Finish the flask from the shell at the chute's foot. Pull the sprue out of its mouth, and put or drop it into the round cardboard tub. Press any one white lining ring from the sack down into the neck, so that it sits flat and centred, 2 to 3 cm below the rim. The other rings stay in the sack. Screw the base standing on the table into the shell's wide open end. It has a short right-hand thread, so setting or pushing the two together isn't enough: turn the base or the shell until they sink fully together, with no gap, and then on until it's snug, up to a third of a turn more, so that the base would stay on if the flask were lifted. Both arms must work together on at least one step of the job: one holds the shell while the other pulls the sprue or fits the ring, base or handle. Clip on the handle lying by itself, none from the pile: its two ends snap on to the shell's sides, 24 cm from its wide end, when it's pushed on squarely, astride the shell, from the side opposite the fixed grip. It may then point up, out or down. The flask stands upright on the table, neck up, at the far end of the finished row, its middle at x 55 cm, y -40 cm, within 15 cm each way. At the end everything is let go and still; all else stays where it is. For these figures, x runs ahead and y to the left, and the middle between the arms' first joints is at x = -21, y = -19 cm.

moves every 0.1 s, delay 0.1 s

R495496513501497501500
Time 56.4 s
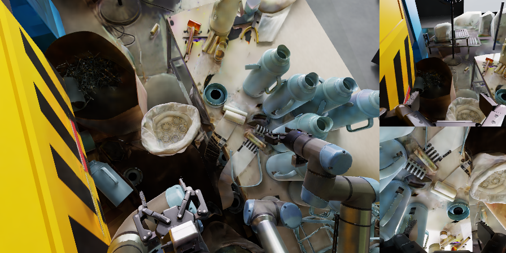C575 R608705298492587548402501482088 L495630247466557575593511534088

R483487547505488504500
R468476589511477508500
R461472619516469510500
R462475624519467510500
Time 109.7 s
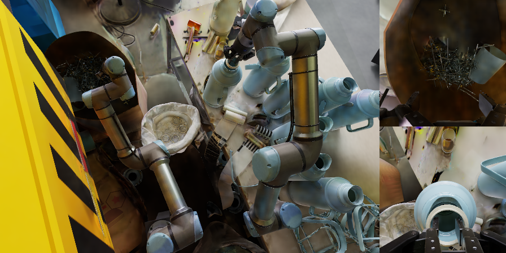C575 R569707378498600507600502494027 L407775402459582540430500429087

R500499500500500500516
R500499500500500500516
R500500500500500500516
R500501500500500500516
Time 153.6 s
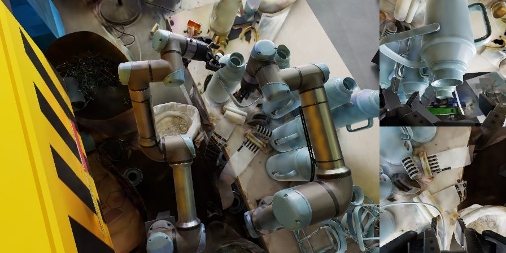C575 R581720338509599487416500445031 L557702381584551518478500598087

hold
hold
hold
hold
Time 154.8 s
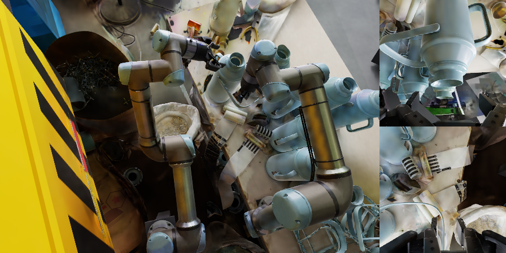C575 R581720338509599487416500445031 L557702381584551518478501598087

done
